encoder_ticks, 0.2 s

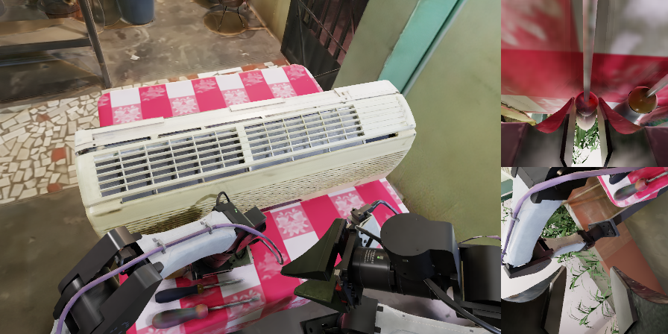R joints 56 34 61 -66 0 99, 78 -138 300, 45 64 -62, -48 -41 -78, 48. L joints -61 131 96 -68 -11 23, 209 32 20, 7 28 -96, -99 -6 -9, 22. Camera -20 15 777, 54 -22 -81, -23 -97 11
2680,2437,2748,1302,2053,3177,48,1352,3534,3145,1270,1918,2315,22

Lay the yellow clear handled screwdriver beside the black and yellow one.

2680,2437,2748,1302,2053,3177,48,1351,3534,3148,1287,1921,2314,37
